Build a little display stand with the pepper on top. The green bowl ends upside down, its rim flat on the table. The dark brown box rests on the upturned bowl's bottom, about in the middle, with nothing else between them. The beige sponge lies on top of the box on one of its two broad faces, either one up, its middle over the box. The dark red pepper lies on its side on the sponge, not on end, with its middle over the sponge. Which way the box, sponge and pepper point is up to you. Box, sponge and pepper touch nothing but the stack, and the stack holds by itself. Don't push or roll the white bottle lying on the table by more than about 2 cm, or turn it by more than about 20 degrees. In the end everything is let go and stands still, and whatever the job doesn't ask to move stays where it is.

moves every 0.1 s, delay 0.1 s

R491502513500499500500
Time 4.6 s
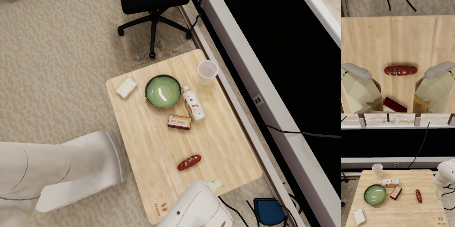C576 R524688216516599501408515465147e437584173

R483503526499497500500
R474504542496489499491
R468505551494482498491
R467505554492474498481
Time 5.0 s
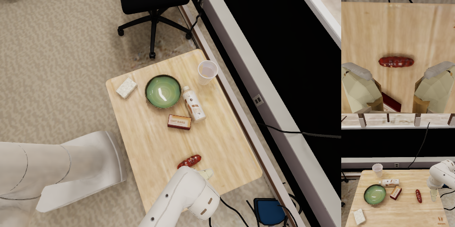C576 R516690228516599499411514456141e438582176

R469504551490469498486
R471504547488467498478
R473504543488466497485
R475504542488465497478
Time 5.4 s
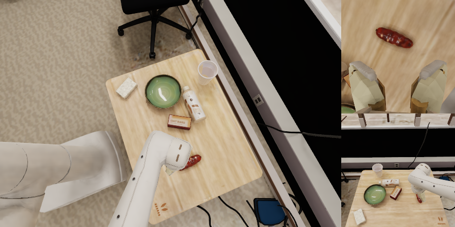C576 R504693247521597492439507421116e442579186

R475504541488465498485
R474504543489465498477
R474504542489465498484
R474504541488465498478
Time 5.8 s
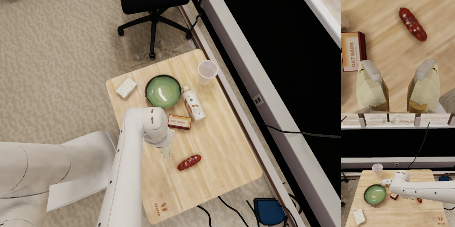C576 R493695263529595488484492402088e449578197

R474504542488466497485
R474504543489466497478
R474505542489465498485
R474505541488465498481
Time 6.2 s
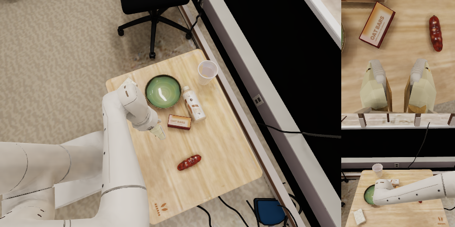C576 R483696279538592488532475408060e455578212

R473505541488466498488
R473506542489466498493
R473506542489466498500
R472506542488466498500e504498551
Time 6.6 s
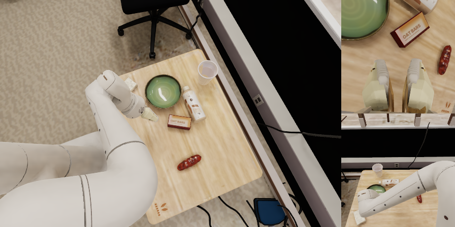C576 R473698294546589493569460439045e460579228

R472506542488466498500e500497552
R471507546489467498500
R471509548490469498500
R473519551492474499500
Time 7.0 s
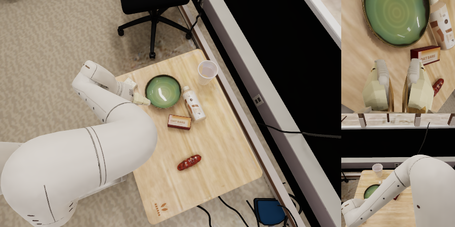C576 R462701311549587501586451484045e462581249

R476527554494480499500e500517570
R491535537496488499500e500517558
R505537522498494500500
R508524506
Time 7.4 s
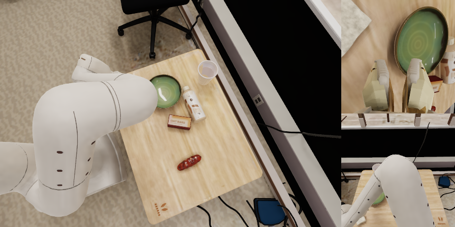C576 R457712328550587507586450509045e463586270

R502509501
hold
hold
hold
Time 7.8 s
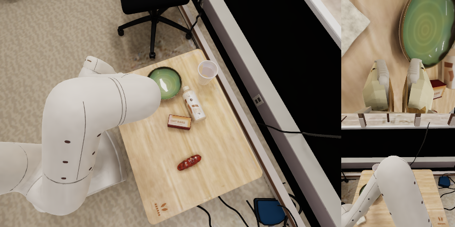C576 R458716329549587507586450510045e465589273

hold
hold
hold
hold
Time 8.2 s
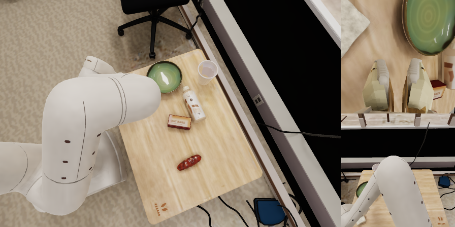C576 R458716329549587507586450510045e465589274

R500496510
R501491520
R502493536
R503497548e490504533
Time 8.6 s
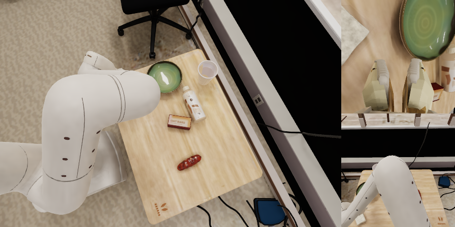C576 R459714335549587507586450510045e464590276

R502506543e490506536
R501510533
R500508516
R499503505
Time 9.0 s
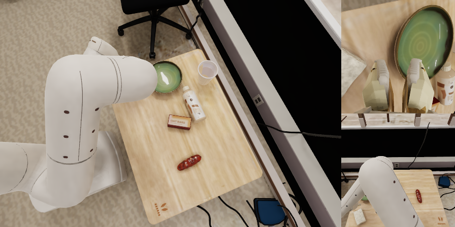C576 R460715350549587507586450510045e461592287

hold
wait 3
R508514501
R516528502
R517531500
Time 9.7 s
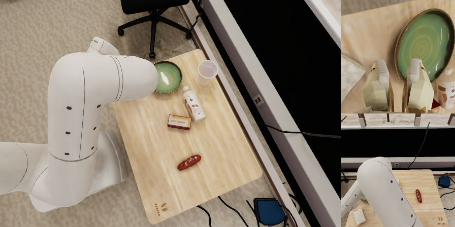C576 R462719352549587507586450510045e462594289

R515526499
R509514499
R504505498
hold
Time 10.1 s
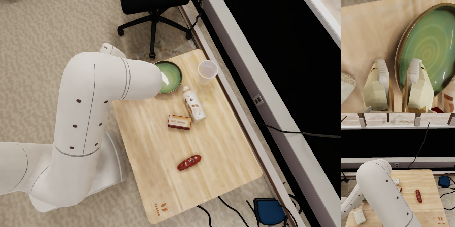C576 R466727352549587507586450510045e464600292

hold
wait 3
R500500500500500499460
R500500500500500499460
R499500499499500500470
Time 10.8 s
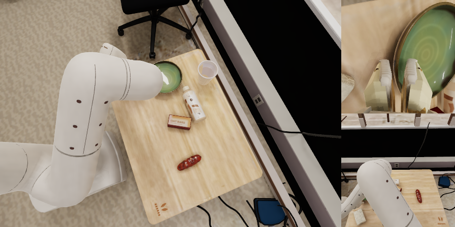C576 R467727352550587507586450510025e464600291

R498501499499500500481
R499501499500500500481
R499501500500500500481
R500487500499500505490
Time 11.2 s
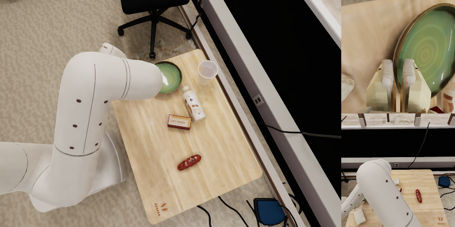C576 R467727352550586507586450510020e464599291

R501473500499501510490
R504459503500506516490
R506454505500509521490
R503454504502514524490
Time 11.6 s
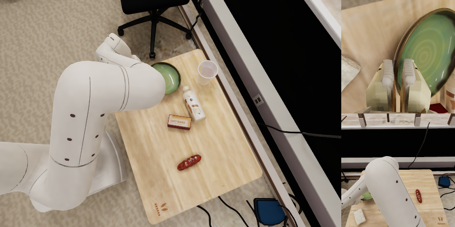C576 R465718351532595501594468509019e466594281

R500457499502518524490
R496460492503518525490
R495462488505518525490
R496464483507519525490
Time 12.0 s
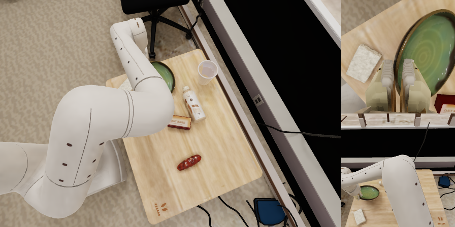C576 R461703349495600500599505486019e470592265

R496465480508519524490
R497469477508518523490
R498472477509517521490
R498477475511517520490
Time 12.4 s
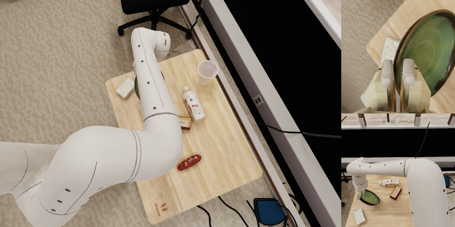C576 R457690341462591516584541465019e473593244

R497481473511516520490
R497485471511515519490
R496487472512515517490
R493489473513515516490
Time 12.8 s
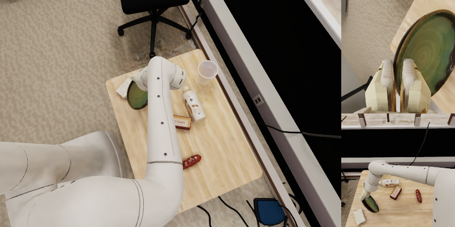C576 R454684332445573539560568458019e473598219

R492492473514515516490
R491494474515514516490
R493496474516515516490
R496499476518513517490
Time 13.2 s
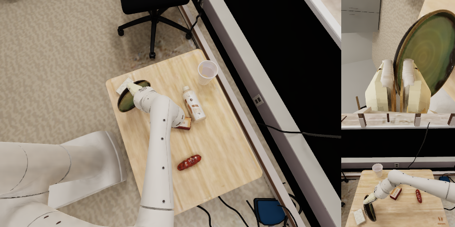C576 R450681321441550563535587465019e469609195

R500502476519510517490
R503503482516507514490
R505504487513504511490
R504500495507502506490
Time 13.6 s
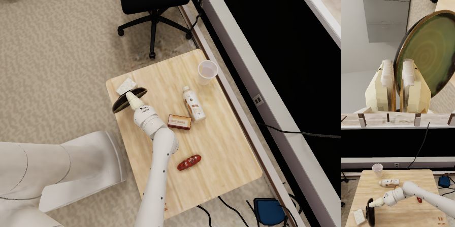C576 R449683313442521578513598483018e465629176

R503497499503501502490
R502495501
R502495501
R502495501
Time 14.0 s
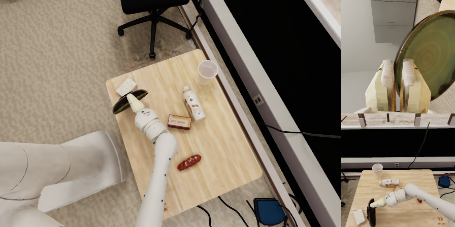C576 R450684312442516580510599487018e464636173

R502495501
R501497500
R501498500
hold
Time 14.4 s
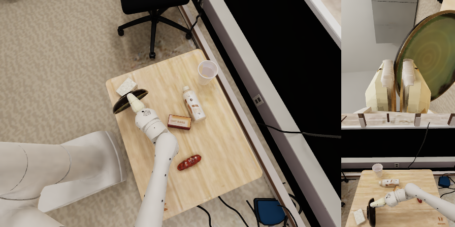C576 R450683312442516580510599488018e464636173

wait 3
R500507499
R501514499
R508517489498500500509
R515514480
R520513474498501499514
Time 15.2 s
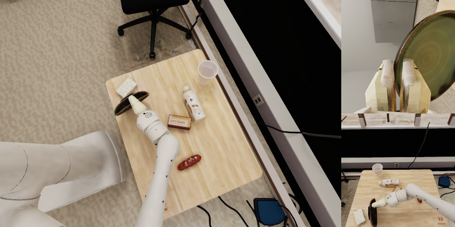C576 R452687310441516579510599487018e464637172

R521515472497501499509
R520519473496501497515
R519521474495501496510
R517525475495500496517
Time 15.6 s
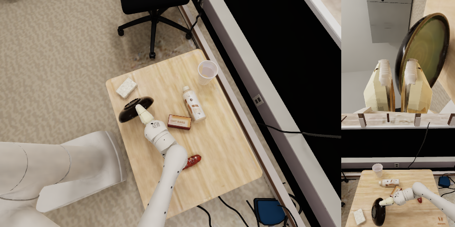C576 R460691299442520579512598484034e461637168

R517527477495500497512
R515531480495500497517
R512533482495500497511
R509535486495500497514
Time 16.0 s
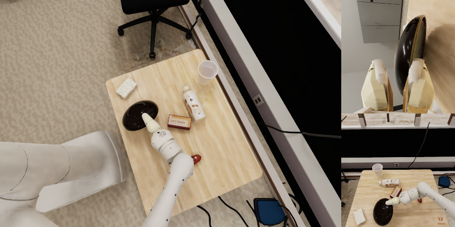C576 R467701291444528578517596478056e460637167

R507536488495500497509
R504535491495500498508
R503532493495500498500
R501526496497499498500
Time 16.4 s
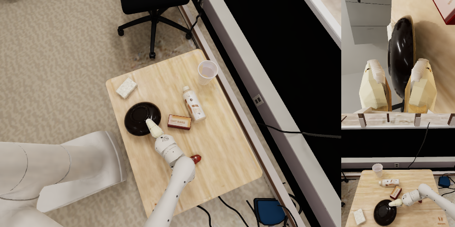C576 R470713286445535576521594472069e461640167

R500521497498499498500
R499514498
R499507499
R499505499
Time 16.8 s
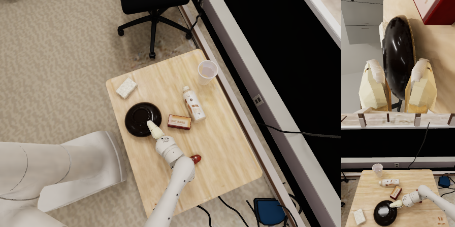C576 R471719286446537575523593471070e462642168

R498504499
R499503500
R499502500
hold
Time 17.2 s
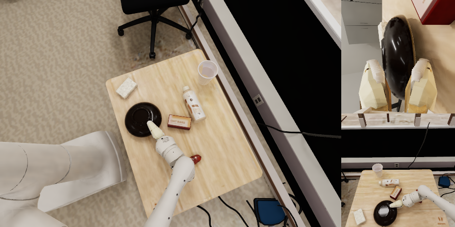C576 R471719286446537575523593470070e462642168

hold
hold
R502502497496500498500
R504503494492500495500
R510495488489500491500
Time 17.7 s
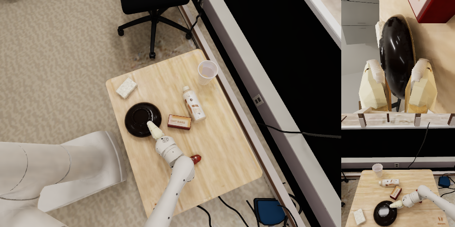C576 R471721285446541574524591467070e462639168

R513488483487500489500
R522479494485505492507
R529474507484510494507
R528482511480513493512
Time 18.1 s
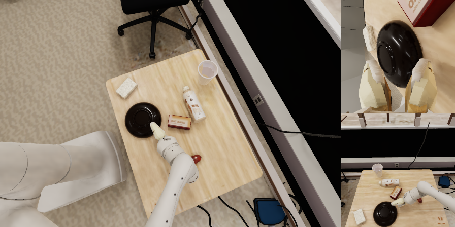C576 R477716282455560566530580448075e461623172

R525493508476516493509
R522497507476516493513
R521497508477515492509
R520498508477515492511
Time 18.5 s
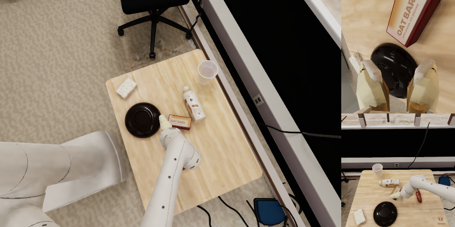C576 R487713285476583551518555419090e462602186

R520498509477514493507
R520498510478514494505
R519498510478514494500
R521499510479514493500
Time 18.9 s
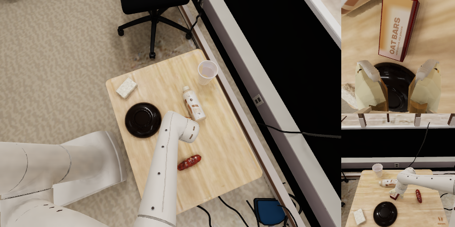C576 R496714287492597524499524403099e465590206

R524500513479513493500
R523508513486508496500
R520517514494503498500
R512514504497502499500
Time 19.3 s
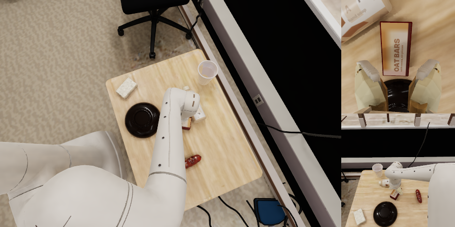C576 R504716291501600501485501401100e471588224

R504506501
hold
hold
hold
hold
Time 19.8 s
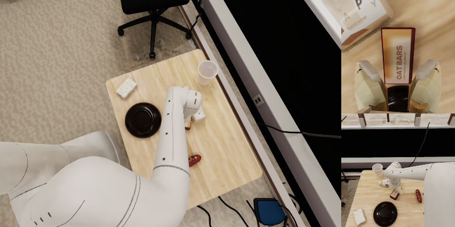C576 R506718292501600499484500401100e473591227

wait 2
R501512500
R501523500501499501500
R499526500
R500522499
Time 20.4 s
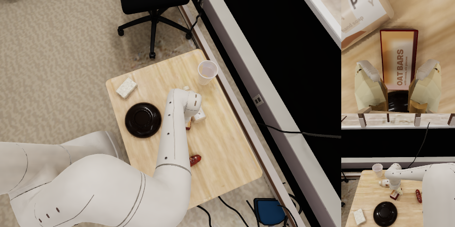C576 R507724292501600500484500401100e475593228

R500513498
R499505499
hold
hold
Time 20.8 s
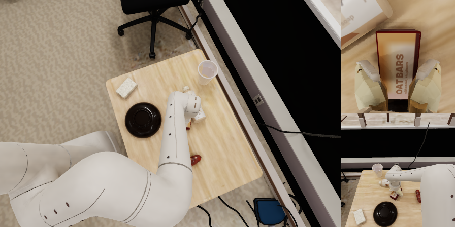C576 R507728292500600500484500401100e476596229

R500500500500500500460
R500500500500500500460
R500500499500500500460
R500500499500500500460
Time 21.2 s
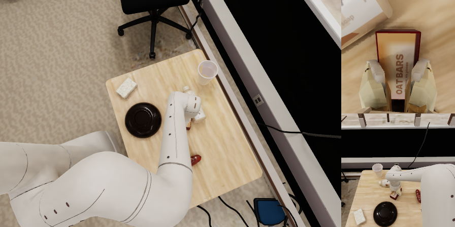C576 R507728292500600500484500401070e476596229

R500500500500500500460
R500500500500500500460
R499485500
R499470500
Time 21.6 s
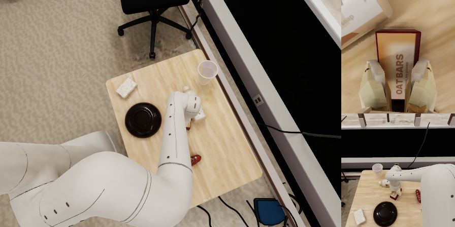C576 R507727292500600500484500401070e476595229

R489452502500495499490
R480444503500490499490
R461454505501484499490
R448468506501480500490
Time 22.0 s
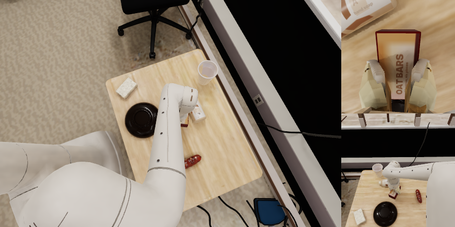C576 R500711292501600499495499400070e469586225

R438486506500478500490
R437497506500479499490
R437507506500481500490
R439511507501484500490
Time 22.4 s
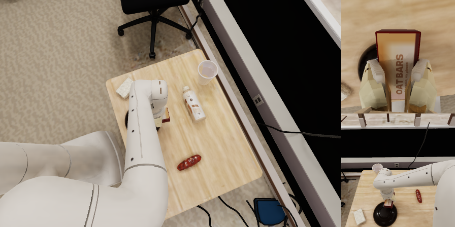C576 R475706294501600500523499403070e462579223

R453517506500490500490
R467520504500495500490
R483519503
R494516501
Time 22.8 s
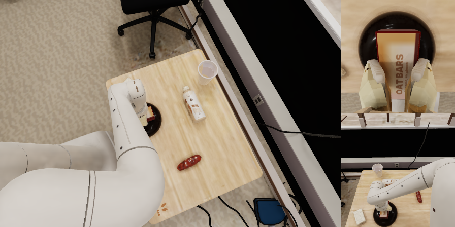C576 R459713296501600500535500406069e462579228

R499509501
R499503500
hold
hold
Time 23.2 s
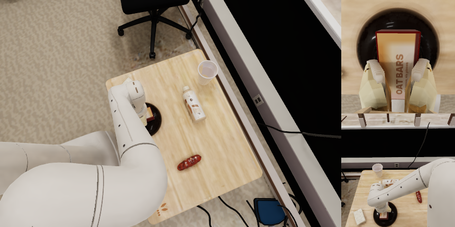C576 R458716296501600500535500406069e464580230

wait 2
R499501500500500500526
R499501500500500500526
R499500500500500500522
hold
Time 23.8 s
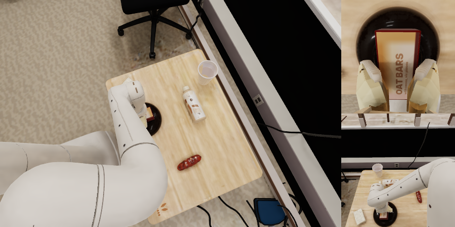C576 R458717296501600500535500406092e464580230

hold
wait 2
R499485501
R499471503
R491464521500495500500
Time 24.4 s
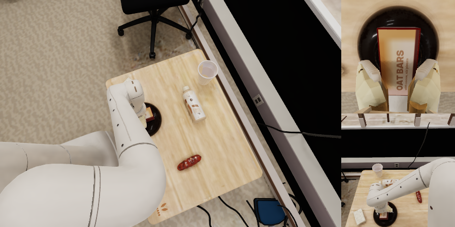C576 R457713297501600500535500407094e462579230

R482464537500490500500
R472481552501482500507
R470498556501477500507
R467513555500475501507
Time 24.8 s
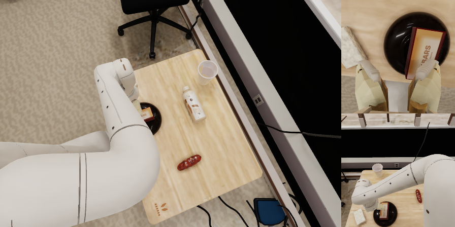C576 R450703312501600500552500414099e461577238

R467518555500476501500
R469525552499479500500
R470531549499481500500
R479536532499488501500
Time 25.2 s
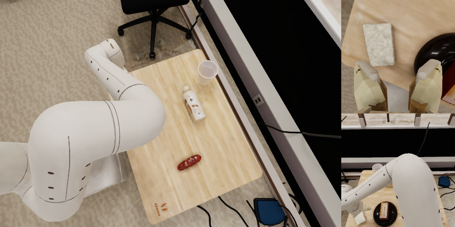C576 R438710333501600501576500435104e466586261

R488539516499495501500
R496524505
R498509501
Re503504498
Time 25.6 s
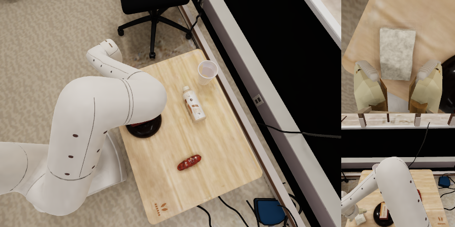C576 R434721340500600500581500441104e467594275

hold
hold
hold
hold
